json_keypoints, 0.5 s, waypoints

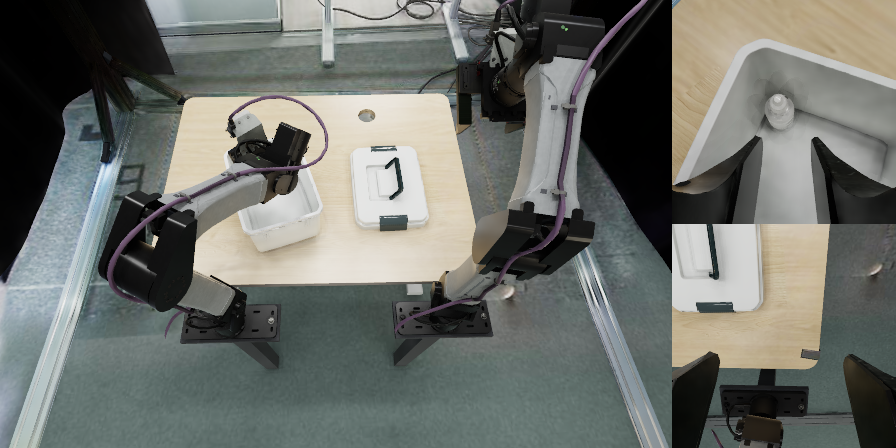R 280 -275 307, 47 1 -88, 0 -100 -1, 87. L 327 189 127, 69 55 -47, 62 -78 1, 34. Camera -199 8 838, 47 -1 -88, -2 -100 0
{"right": {"points": [224.1, -276.5, 412.7, 280.4, -221.7, 307.4, 280.5, -328.7, 306.2]}, "left": {"points": [243.1, 123.2, 183.1, 343.2, 167.5, 127.0, 309.8, 209.8, 126.7]}}

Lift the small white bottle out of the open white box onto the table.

{"left": {"points": [255.0, 118.6, 148.8, 355.0, 180.5, 113.0, 316.0, 216.7, 106.9]}}
